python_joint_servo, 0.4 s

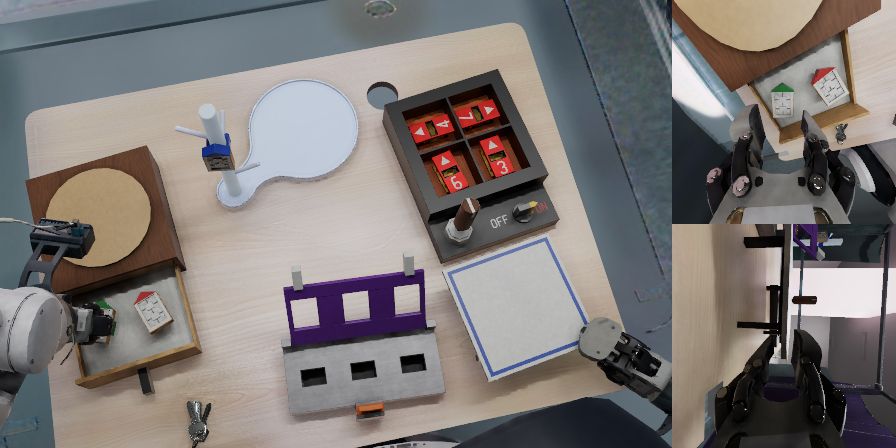R joints 27 40 -76 -94 -132 44 -42, 232 -321 58, 73 67 -7, 6 5 100, 23. L joints 72 -28 -55 -111 25 14 -73, 380 314 92, 23 -8 -97, -32 -95 0, 51. Camera 128 39 1029, 32 -7 -95, -21 -98 0
right.servo_j([0.476, 0.692, -1.330, -1.646, -2.298, 0.774, -0.737])
right.gripper.move(0.023)
left.servo_j([1.256, -0.488, -0.956, -1.945, 0.445, 0.247, -1.266])
left.gripper.move(0.051)

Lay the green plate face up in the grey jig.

right.servo_j([0.454, 0.718, -1.286, -1.631, -2.273, 0.781, -0.810])
right.gripper.move(0.024)
left.servo_j([1.258, -0.530, -0.921, -1.892, 0.482, 0.233, -1.233])
left.gripper.move(0.050)
